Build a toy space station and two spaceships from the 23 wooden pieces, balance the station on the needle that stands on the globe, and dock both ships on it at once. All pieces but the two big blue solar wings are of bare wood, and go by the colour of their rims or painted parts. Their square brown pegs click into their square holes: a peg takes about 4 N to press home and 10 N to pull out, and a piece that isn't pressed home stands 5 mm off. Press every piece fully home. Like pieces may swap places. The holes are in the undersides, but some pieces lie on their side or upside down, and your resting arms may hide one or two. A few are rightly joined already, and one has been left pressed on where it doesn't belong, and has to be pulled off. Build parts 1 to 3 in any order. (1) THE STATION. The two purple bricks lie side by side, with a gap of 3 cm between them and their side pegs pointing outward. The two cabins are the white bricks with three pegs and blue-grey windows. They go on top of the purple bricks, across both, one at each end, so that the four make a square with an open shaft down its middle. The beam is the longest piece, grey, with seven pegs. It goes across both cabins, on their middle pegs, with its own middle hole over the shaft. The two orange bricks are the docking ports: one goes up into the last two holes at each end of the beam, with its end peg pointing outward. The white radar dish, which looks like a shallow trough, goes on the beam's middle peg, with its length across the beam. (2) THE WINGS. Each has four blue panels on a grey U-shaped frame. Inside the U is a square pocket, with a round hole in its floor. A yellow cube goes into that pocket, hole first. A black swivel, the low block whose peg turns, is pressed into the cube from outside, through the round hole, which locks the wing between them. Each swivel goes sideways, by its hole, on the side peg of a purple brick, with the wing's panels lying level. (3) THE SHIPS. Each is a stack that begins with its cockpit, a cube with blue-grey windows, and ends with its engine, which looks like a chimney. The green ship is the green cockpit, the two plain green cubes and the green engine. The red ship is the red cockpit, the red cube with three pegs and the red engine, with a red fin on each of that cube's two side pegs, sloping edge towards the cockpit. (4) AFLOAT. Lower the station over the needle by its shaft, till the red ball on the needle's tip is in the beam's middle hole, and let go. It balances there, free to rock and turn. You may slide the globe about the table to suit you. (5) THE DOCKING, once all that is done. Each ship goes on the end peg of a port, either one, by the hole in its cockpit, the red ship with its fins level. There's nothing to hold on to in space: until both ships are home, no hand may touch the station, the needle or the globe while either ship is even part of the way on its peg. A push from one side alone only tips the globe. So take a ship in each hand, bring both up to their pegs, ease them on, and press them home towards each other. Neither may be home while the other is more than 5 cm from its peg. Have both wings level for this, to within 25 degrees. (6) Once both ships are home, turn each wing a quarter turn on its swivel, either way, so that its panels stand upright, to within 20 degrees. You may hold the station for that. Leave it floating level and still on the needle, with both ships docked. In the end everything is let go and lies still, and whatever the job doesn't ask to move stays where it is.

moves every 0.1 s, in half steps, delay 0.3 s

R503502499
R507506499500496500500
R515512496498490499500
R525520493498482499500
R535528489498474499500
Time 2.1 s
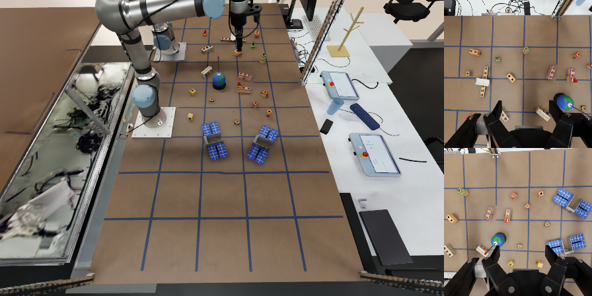C560 R520646483508600505501505400088 L522650597516599499503498400088

R545538487496468498500
R556546483496460500500
R565554480494454499500
R573562477494448499500
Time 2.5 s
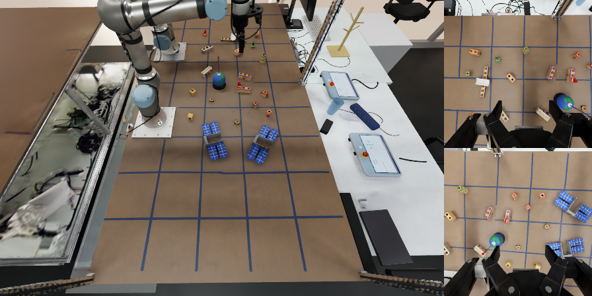C560 R523648482508600505508504400088 L522650597516599499503498400088

R579572473494442499500
R583580469494436499500
R587588466494432499500
R588594462494428499500
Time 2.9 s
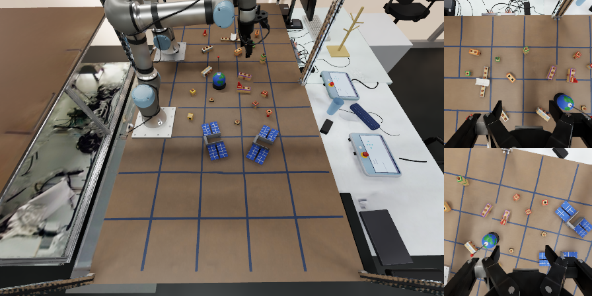C560 R530654480507600504526502403088 L522650597516599499503498400088

R591600461494424499500
R590606459494422499500
R591612457494420499500
R588616453494418499500
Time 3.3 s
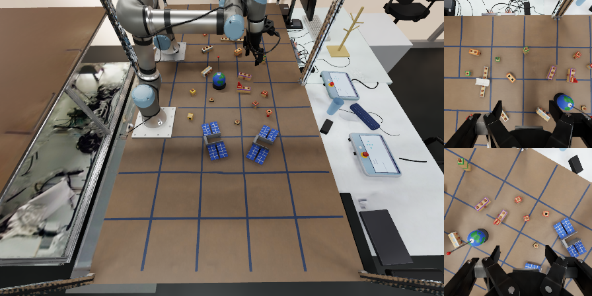C560 R540665476506600503551500414088 L522650597516599499503498400088

R586620452494418499500
R582624451495418502500
R578626451495418502500
R572626451495418502500
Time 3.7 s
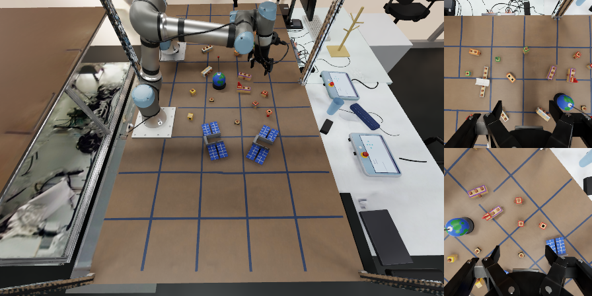C560 R551678471505600503577498436088 L522650597516599499503498400088

R567624451495420502500
R563622451495422502500
R558620453497426503500
R551616453497430503500
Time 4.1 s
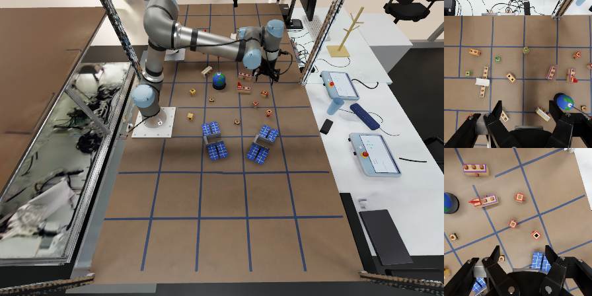C560 R560693465503600502594498466088 L522650597516599499503498400088

R545610456497434501500
R540604458497438501500
R536596461497444501500
R530586465497448501500
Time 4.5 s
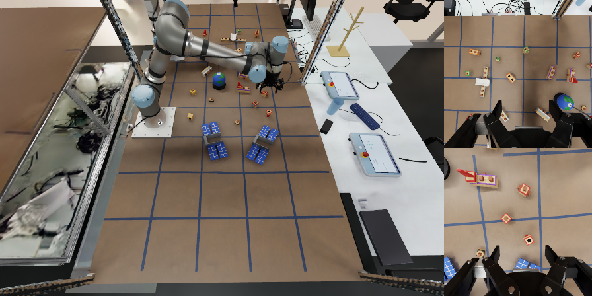C560 R567707459502600501600498497088 L522650597516599499503498400088

R526576470499456502500
R520564474499462502500
R516552479499470502500
R511536485499478502500
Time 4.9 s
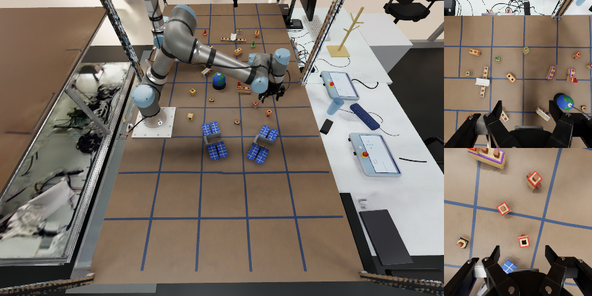C560 R572719455501600501598499521088 L522650597516599499503498400088

R508524491500486500500
R505514493500492500500
R503506497
R503504499
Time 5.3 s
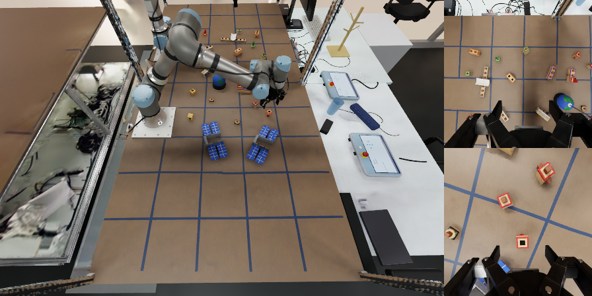C560 R574726452500600501594500534088 L522650597516599499503498400088

hold
hold
hold
hold
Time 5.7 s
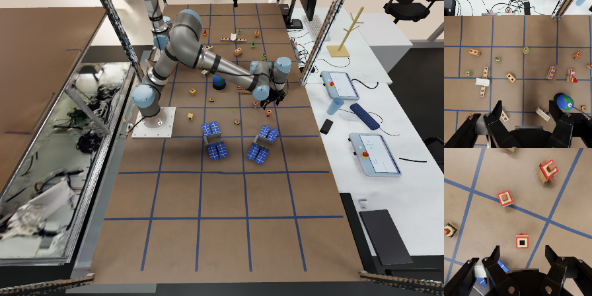C560 R574727452500600501593500536088 L522650597516599499503498400088

hold
R500498500500500500470
R500498500500500500470
R500500500500500500470
hold
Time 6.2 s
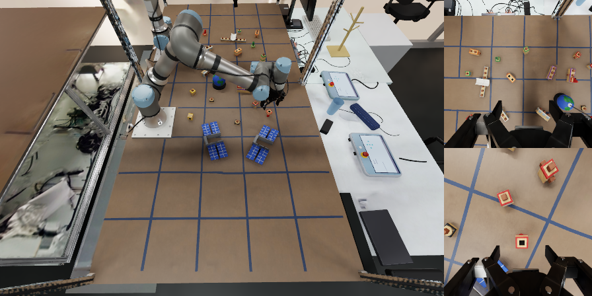C560 R574727452500600501593500537088 L522650597516599499503498400088

R498500499500500500478
R498500499500500500493
hold
hold
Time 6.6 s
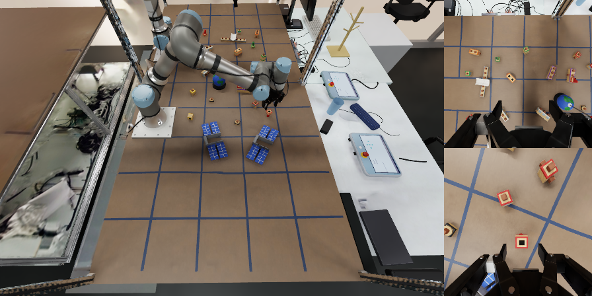C560 R574727452500600501593500537061 L522650597516599499503498400088

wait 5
R503506499
R505514498
R505524498
R503534499
R501542498
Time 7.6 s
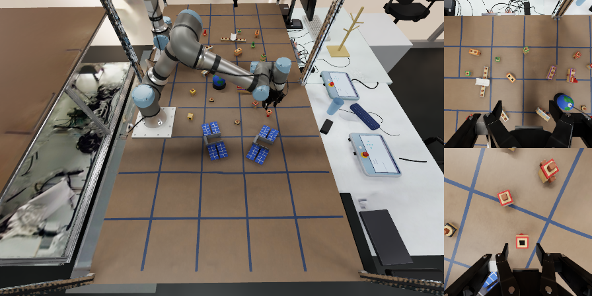C560 R574727452500600501593500537057 L522650597516599499503498400088

R500544500
R500540500
R500538500
R498532499
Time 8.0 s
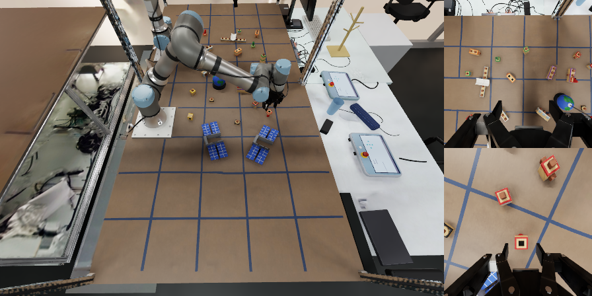C560 R575730451501600500593499537057 L522650597516599499503498400088

R498528499
R497522501
R497518501
R497514501499502502460
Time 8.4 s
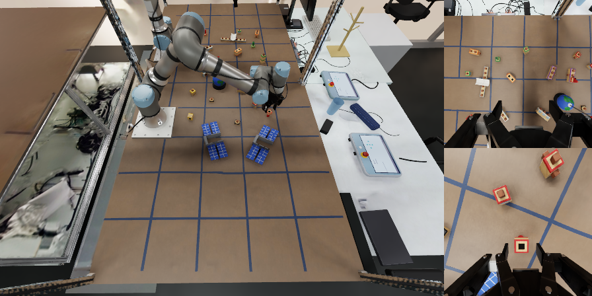C560 R575733451501600500593499537057 L522650597516599499503498400088

R497512501499502502460
R499510502499502502460
R500510500
R499508502500500500460
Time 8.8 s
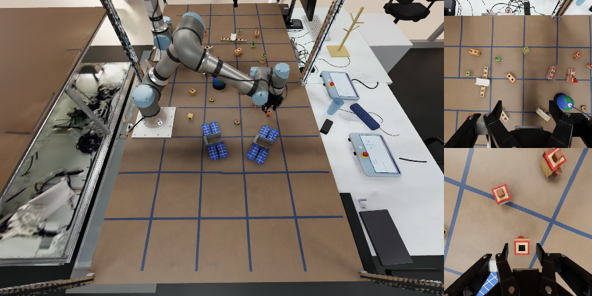C560 R575735451501600500593499536057 L522650597516599499503498400088

R500506500500500500466
R500504500500500500469
R500504500500500500469
R498504499500500500469
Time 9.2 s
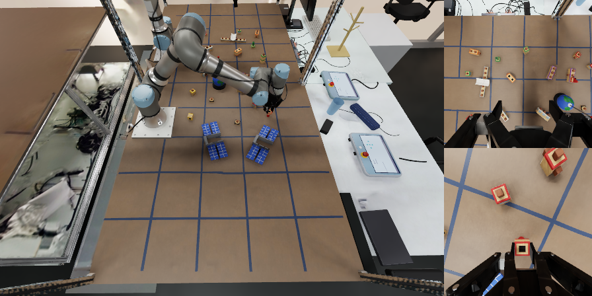C560 R575735451500600500593500536031 L522650597516599499503498400088

R498504499
R498504499
R497504501
R497504501
R497464501
R497424501
R497424501
R503430499
R502452501
R502472501
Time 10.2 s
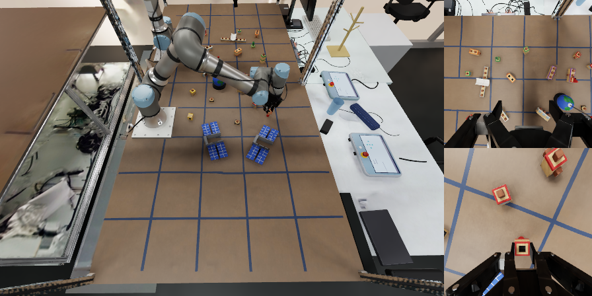C560 R575733451500600500593500536031 L522650597516599499503498400088

R500484500
R500494500
hold
R500506500
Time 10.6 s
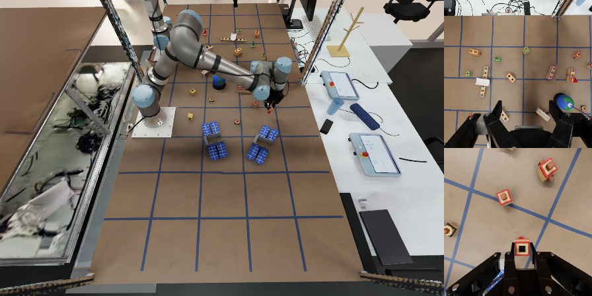C560 R575726451500600500593500536031 L522650597516599499503498400088

R500508500
R500508500
R500508500
R500508500
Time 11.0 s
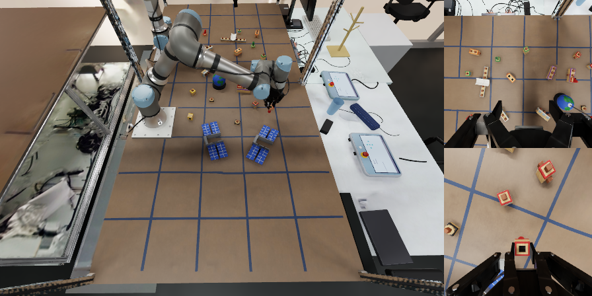C560 R575725451500600500593500536031 L522650597516599499503498400088

R500508500
R498506499
hold
hold
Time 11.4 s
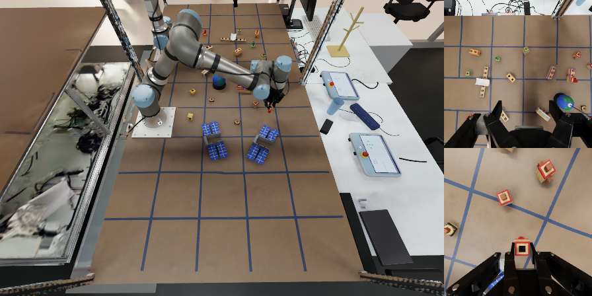C560 R575725451501600500593499536031 L522650597516599499503498400088

hold
hold
hold
R488502503503500503490
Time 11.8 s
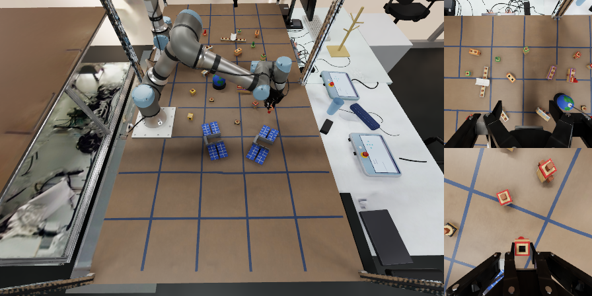C560 R575726451500600500593500536031 L522650597516599499503498400088

R452512516511506514490
R397524536523512527490
R331528562535522544490
R267526590549534563490
R301516577542530553490
R261502599550538565490
R228478619555550579490
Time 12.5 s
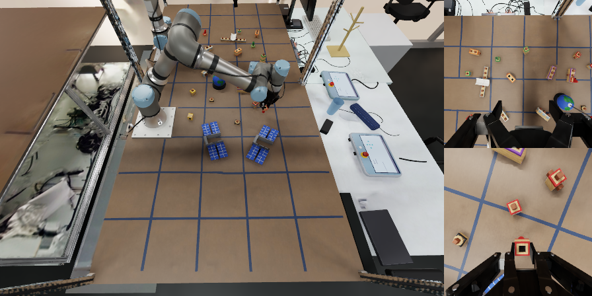C560 R564730455490599509595507532031 L522650597516599499503498400088

R278474600544542565490
R250448622549554578490
R319454591535540559490
R294428613542552573490
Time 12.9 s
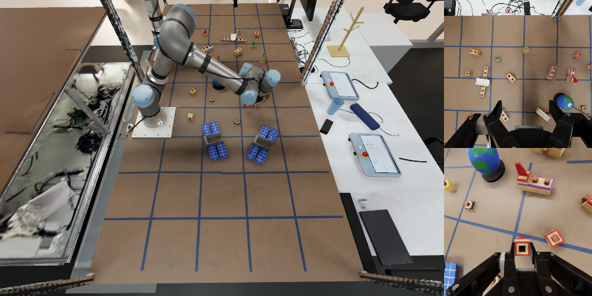C560 R535731467467589532594528521031 L522650597516599499503498400088

R280402629546562585490
R325414607537552571490
R323396617538562582490
R338386617536564588490
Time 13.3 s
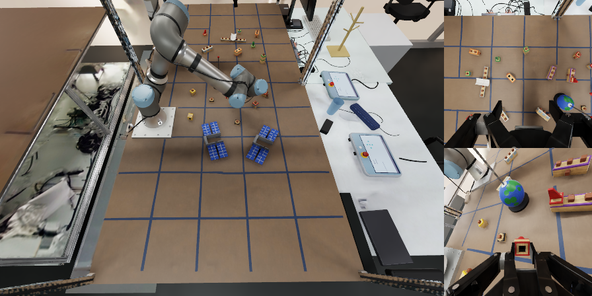C560 R508726480452569555585552510031 L522650597516599499503498400088

R349380617535568594490
R370384609532566592490
R400400589526558581490
R432426566519544563490
